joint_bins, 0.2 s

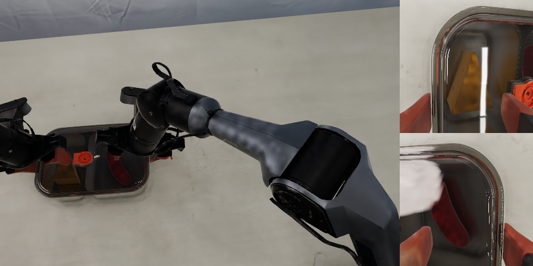R joints 45 126 -98 15 49 40, 329 89 69, 10 33 -94, -4 -94 -34, 61. L joints 4 103 -60 -25 52 22, 331 257 69, 10 -32 -94, -2 -95 32, 61. Camera -12 -3 729, 49 -6 -87, -12 -99 0

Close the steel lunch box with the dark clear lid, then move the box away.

122 117 146 132 123 118 153 116 127 128 127 125 117 154
